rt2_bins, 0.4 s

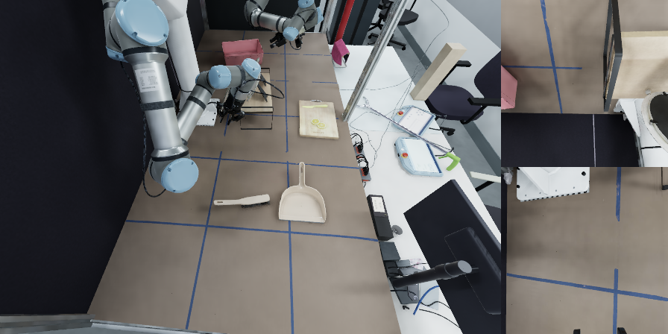R 258 -368 276, -43 -2 -90, 90 3 -43, 36. L 471 297 323, -85 -3 -52, 4 -100 0, 63. Camera 438 -1128 1014, -4 56 -83, 100 7 -1

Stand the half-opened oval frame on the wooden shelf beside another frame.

0 128 128 128 128 128 128 149 128 127 128 128 128 128 69
